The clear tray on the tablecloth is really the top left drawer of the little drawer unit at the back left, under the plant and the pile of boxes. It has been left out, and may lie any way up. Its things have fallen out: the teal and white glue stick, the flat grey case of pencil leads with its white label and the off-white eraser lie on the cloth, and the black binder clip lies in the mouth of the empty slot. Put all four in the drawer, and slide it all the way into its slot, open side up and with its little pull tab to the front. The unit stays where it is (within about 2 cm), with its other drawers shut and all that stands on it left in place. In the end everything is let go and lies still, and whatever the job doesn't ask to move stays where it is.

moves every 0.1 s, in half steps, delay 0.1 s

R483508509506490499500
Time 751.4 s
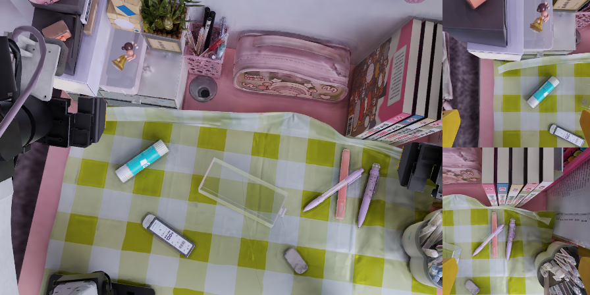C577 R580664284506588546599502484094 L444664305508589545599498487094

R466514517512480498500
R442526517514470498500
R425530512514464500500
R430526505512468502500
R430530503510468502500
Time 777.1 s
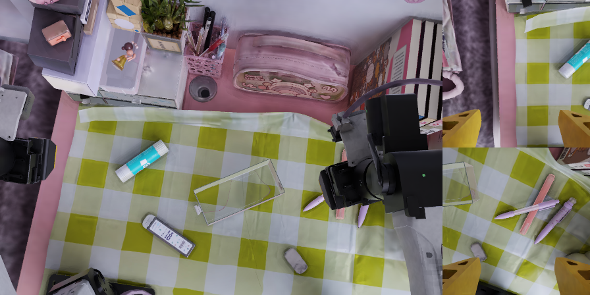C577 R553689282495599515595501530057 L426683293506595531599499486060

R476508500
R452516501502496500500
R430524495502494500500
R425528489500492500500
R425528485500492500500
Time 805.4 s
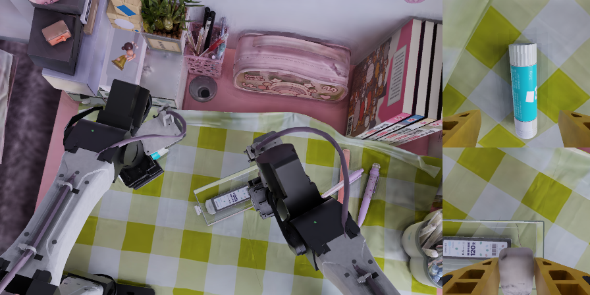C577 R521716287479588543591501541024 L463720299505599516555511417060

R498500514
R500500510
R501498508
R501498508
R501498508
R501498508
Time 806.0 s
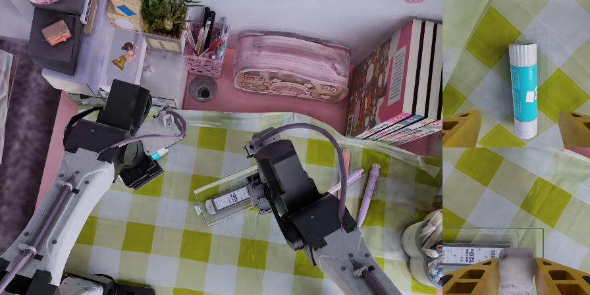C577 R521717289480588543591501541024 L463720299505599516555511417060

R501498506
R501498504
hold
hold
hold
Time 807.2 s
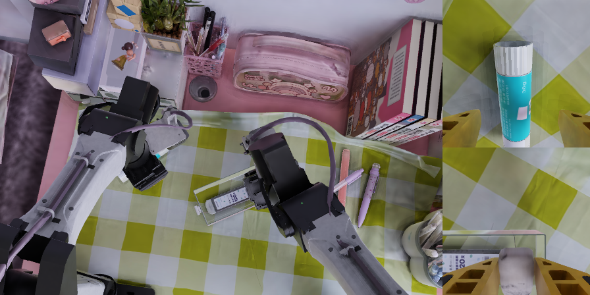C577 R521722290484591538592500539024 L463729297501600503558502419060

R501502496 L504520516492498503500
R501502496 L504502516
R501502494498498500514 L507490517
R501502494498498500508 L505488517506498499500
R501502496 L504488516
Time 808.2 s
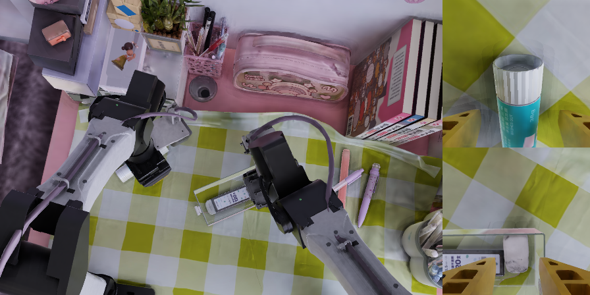C577 R521723290485592536592500539033 L464733299499600497559499419060

L500498502500500500460
L500498500500500500480
L500500498500500500492
L500500498500500500492
L500500498500500500492
R503482491502500502500
R504464485507498505500
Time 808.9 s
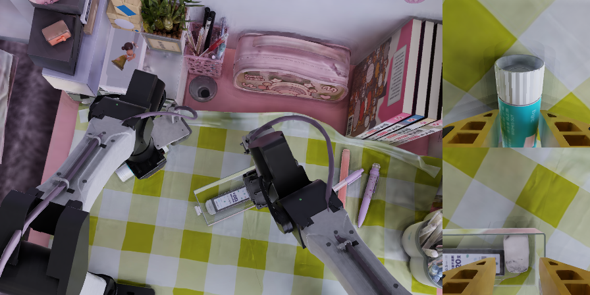C577 R522723290485592536592500540033 L464733299499600498559499419028

R519444479505498503500
R532436471500498502500
R533448479498498500500
R535440491496500501508 L500486498504500497490
R543438491490500498508 L500472498510500496490
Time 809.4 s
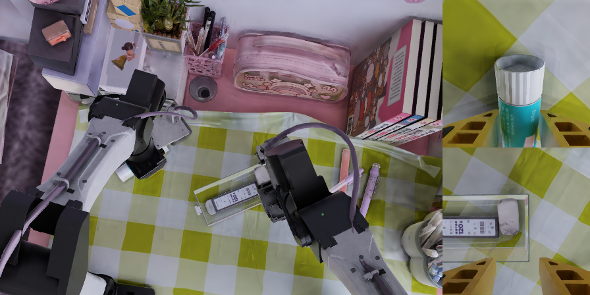C577 R528715283486594532592500539034 L464733299499600498559499419028

R547440493487500496505 L500462498514500496490
R554428498487500496507 L503438493523498492490
R566420496485502496507 L507424483525496492490
R565420504489502496510 L531436467515500494490
R560432509491502495507 L552458457504502497490
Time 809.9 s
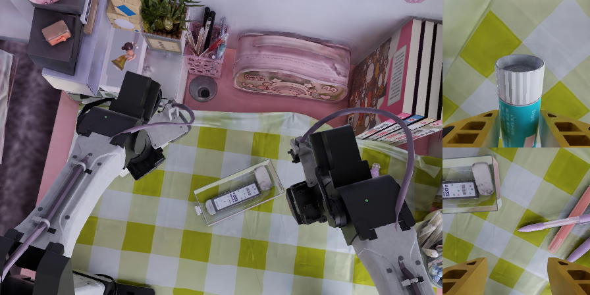C577 R542701278492598517594502534047 L466722300503599512559508420028

R548448511491500495500 L556482459496502499490
R538458520497502496500 L562482470498502498490
R531462532504504497500 L570474479501504496490
R527468532506504499500 L571472485501504496490
R520480523 L572480483499504496490
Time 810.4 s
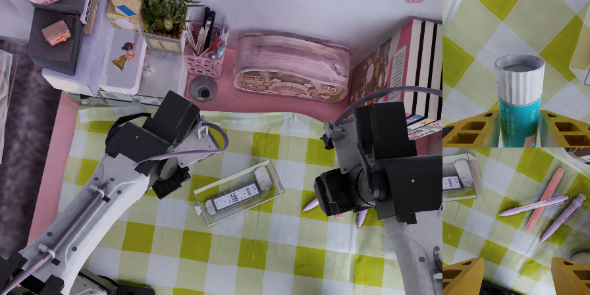C577 R551690280494599514595501530052 L479717291504599510553506416028

R508492515 L576490480497506496490
R501498508 L573498476496506499490
R501498508 L569502477496506499490
R501498508 L562504480496504499490
R501498508 L554504483496504499490
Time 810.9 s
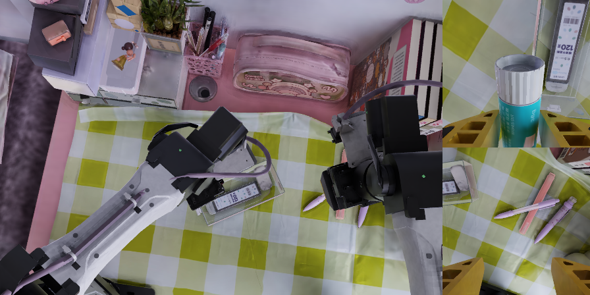C577 R553689281495599515595501530052 L494715286507599509546505412028

R501498506 L547504487496504499490
L537502490
L531504493498502498490
L527504494498502498490
L526504496498504498490
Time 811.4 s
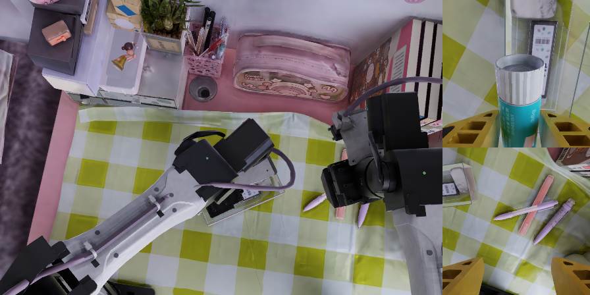C577 R553689282495599515595500530052 L501716283507599508543504410028

L526504498
L526504498498504498490
L526504498498504498490
L524502498498504498490
L518502499
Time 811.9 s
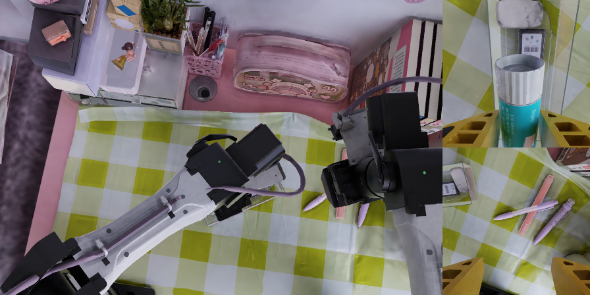C577 R553689282495599515595500530052 L505717281506600507540504409028

L514500502
L510502502
L510502502
L510502502
L510502502
L508502501
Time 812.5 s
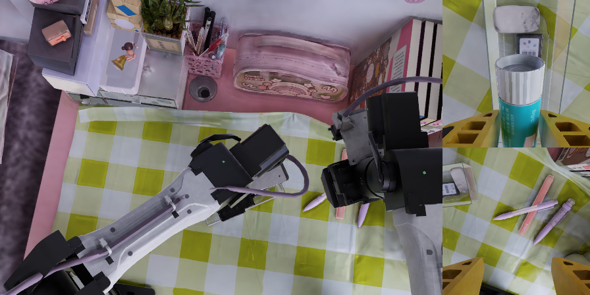C577 R553689282495599515595501530052 L506717282506600507540504408028

L506500499
L506500499
L504500499
hold
hold
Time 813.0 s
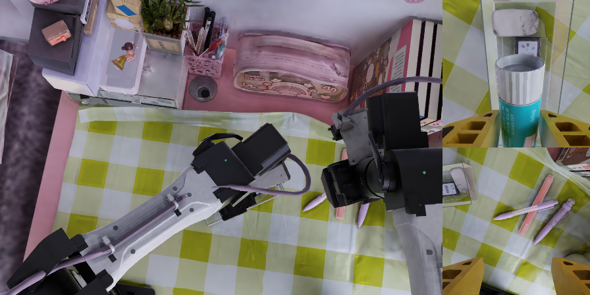C577 R553689282495599515595501530052 L506717282507600506540503408028

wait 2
L500518498497500507490
L499536496492500511490
L499552494488500516490
L499554494489500518490
L499534496494500511490
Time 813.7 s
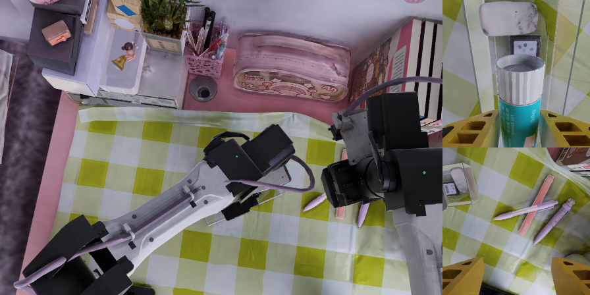C577 R553689282495599515595501530052 L507723281501600501539500408028

L500514500
hold
hold
L498498502502500500514
L498498502502500500508
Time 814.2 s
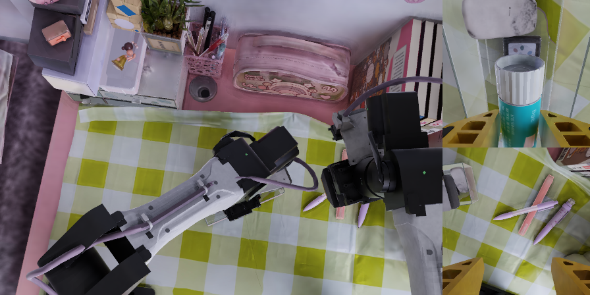C577 R553689282495599515595501530052 L507726280498600498539499408029

hold
hold
hold
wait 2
L503472506509500491500
L510446511515500481500
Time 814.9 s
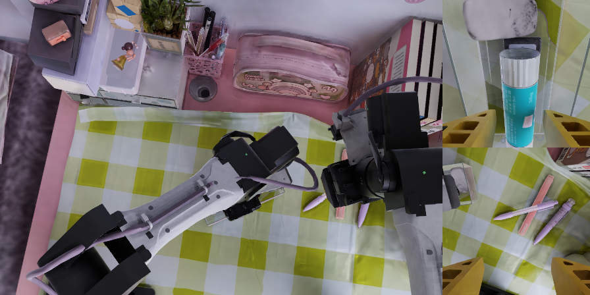C577 R553689282495599515595501530052 L507726280498600499539500408036

L491432520526494472500
L468434527531488467500
L432462529532482471500
L411490536529476477500
L428508519517484489500
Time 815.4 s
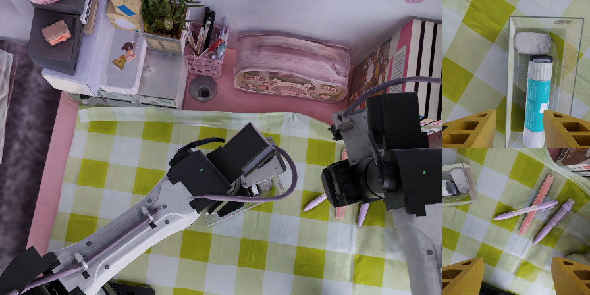C577 R553689282495599515595501530052 L506714287522595520547508412036

L427512515515486492500
L424512518518486487500
L433510510513488492500
L433508510514488488500
L428510517518488483500
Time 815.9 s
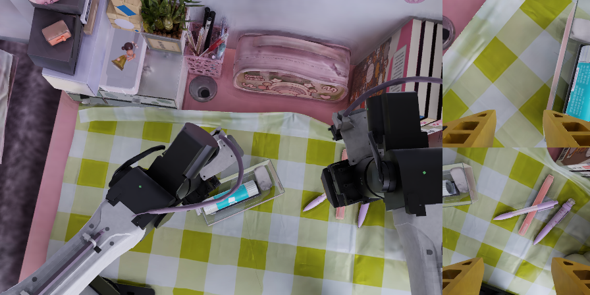C577 R553689282495599515595501530052 L493713293529588537560514421036

L438514508510490488500
L442512505512492486500
L439512512517492481500
L448514502512494486500
L450512502512494484500
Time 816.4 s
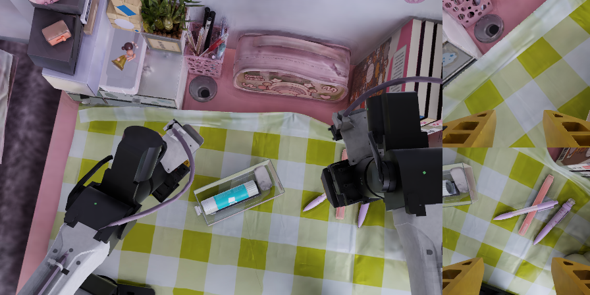C577 R553689282495599515595501530052 L479712300533577555572517433036

L445512511515492479500
L452516503512494484500
L454516501512494484500
L449514508517494481500
L454514505514494484500
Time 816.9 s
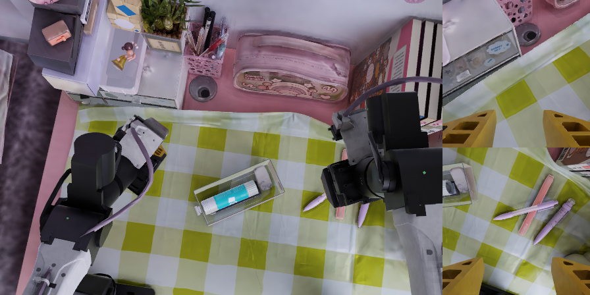C577 R553689282495599515595501530052 L467711305534563569582517445036

L456516501514496484500
L450512506517494479500
L458514503513494482500
L460520500509494480500
L452524505510492476500
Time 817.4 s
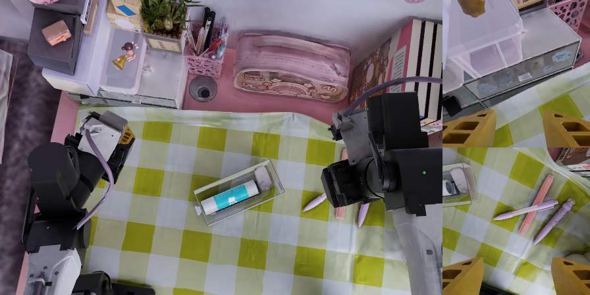C577 R553689282495599515595501530052 L454708311531546584589517458036

L458526503506492477500
L463536496502492475500
L465534495504492475500
L461534498502492475500
L478538491495496479500
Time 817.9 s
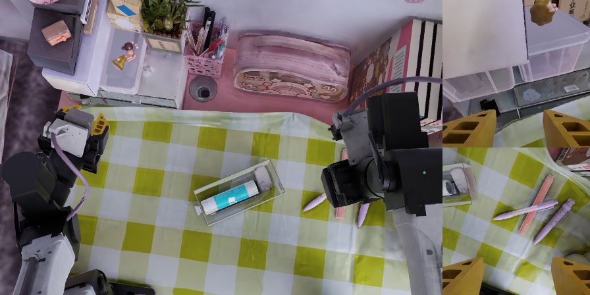C577 R553689282495599515595501530052 L442706317525529593595513470036

L490544485489498481504
L493544483487498484500
L491546483488496486500
L494544485488498488500
L496540484488498490500
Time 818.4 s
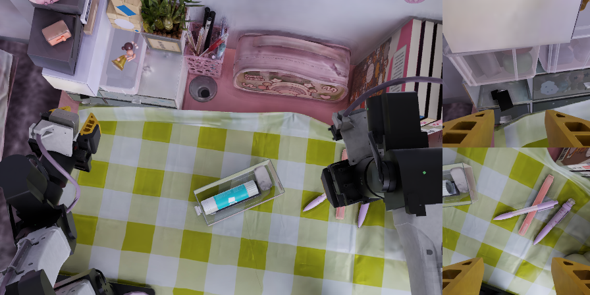C577 R553689282495599515595501530052 L437710317523528593597506475039

L496538484490498489500
L496536484491498491500
L495540483488498490500
L499534482491500491500
L503528483493500493500
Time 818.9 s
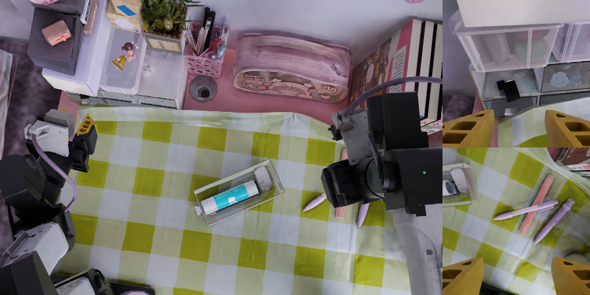C577 R553689282495599515595501530052 L435713317521529593597502478039

L507526483493502493500
L507526483491502493500
L507524483491502495500
L507524483493502495500
L506520487493502495500
